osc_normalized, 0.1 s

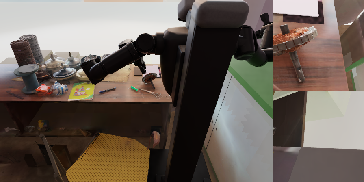R 593 -541 321, 70 42 -57, 50 -87 -3, 92. L 366 217 161, 41 -38 -83, -90 -6 -43, 34. Camera -826 238 800, 82 3 -57, 4 -100 0

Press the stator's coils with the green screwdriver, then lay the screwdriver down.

[0.000, 0.000, 0.000, 0.000, 0.000, 0.000, -1.00, 0.004, 0.033, -0.001, 0.025, 0.015, -0.034, 0.27]
